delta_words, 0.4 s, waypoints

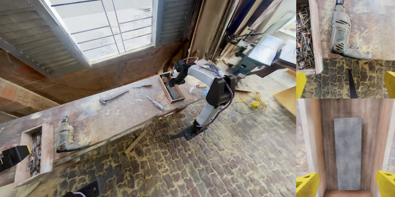R 244 602 490, -8 98 19, 94 1 34, 70. L -556 410 -36, -19 89 41, 91 0 43, 94. Camera 724, 0 87 50, 100 0 0

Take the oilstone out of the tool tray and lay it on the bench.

R down 23 near 3 tipnear 2 tipright 1 close 1
